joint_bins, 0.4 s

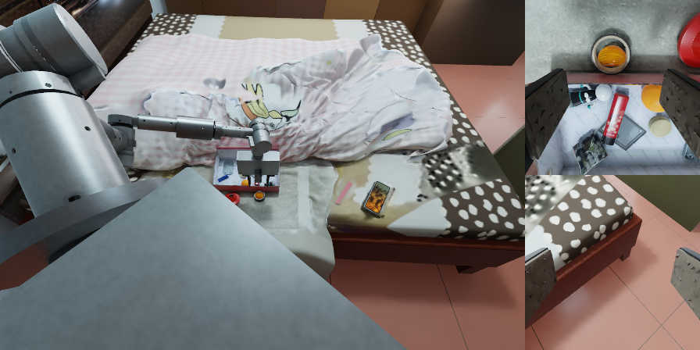R joints 113 -101 -66 -78 10 51 -5, 729 -409 272, 74 -1 -68, -1 -100 0, 78. L joints 71 79 -58 -77 -38 73 102, 486 444 101, 1 1 -100, -66 75 0, 63. Torso joints 199. Base. Head 42 53. Camera 68 41 914, 45 41 -80, 67 -74 0

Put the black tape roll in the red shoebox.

128 128 128 128 128 128 128 255 124 137 134 148 129 116 134 207 128 128 128 128 128 128
